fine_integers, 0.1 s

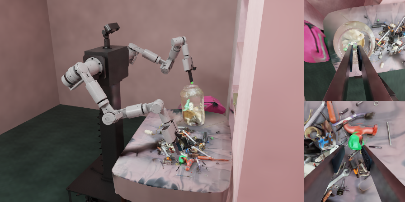R 615 -283 76, 42 0 -91, 0 -100 0, 37. L 542 334 351, 25 -7 -97, -2 -100 6, 9. Camera 950 -1676 919, -32 88 -34, 94 34 0
61547,-28283,7586,30674,66,6745,3665,54203,33405,35089,30518,-122,3876,860

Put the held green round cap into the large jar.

61547,-28283,7586,30674,63,6745,3933,54201,33419,35094,30518,-119,3877,250
